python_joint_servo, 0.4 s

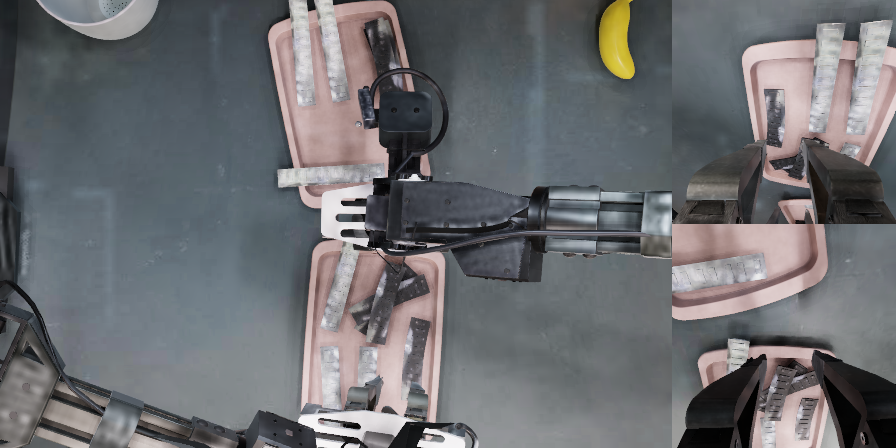R joints -3 19 8 0 63 87, 26 -51 54, 0 -2 -100, -2 -100 2, 34. L joints -22 37 -21 20 71 64, -139 -48 67, 26 -18 -95, 7 98 -16, 28. Camera -8 -11 854, 5 3 -100, 2 -100 -3
right.servo_j([-0.059, 0.339, 0.141, -0.008, 1.095, 1.518])
right.gripper.move(0.034)
left.servo_j([-0.381, 0.652, -0.372, 0.348, 1.240, 1.114])
left.gripper.move(0.028)

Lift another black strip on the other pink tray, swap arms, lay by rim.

right.servo_j([0.087, 0.325, 0.188, -0.007, 1.053, 1.636])
left.servo_j([-0.314, 0.607, -0.681, 0.272, 1.704, 1.351])
left.gripper.move(0.046)
